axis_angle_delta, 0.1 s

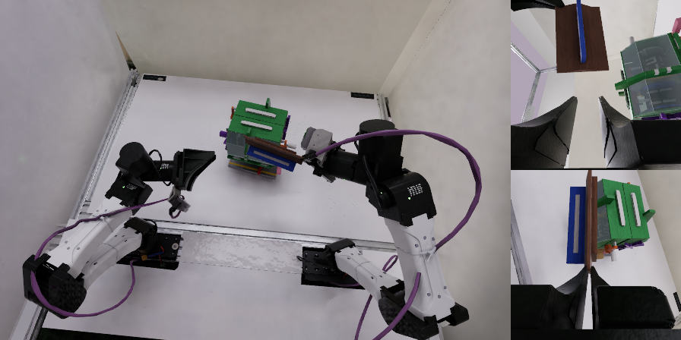R 178 -146 364, 43 78 -44, 89 -28 37, 4. L 191 96 296, 11 -99 0, 26 3 -97, 30. Camera -161 -50 922, 47 3 -88, 10 -99 2

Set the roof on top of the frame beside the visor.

right position: 1.2 3.0 -0.2; rotation: 0.61 0.30 0.73 6.1; gripper: 0.0
left position: 0.0 0.0 0.0; rotation: 0.93 0.24 -0.26 0.1; gripper: 3.0
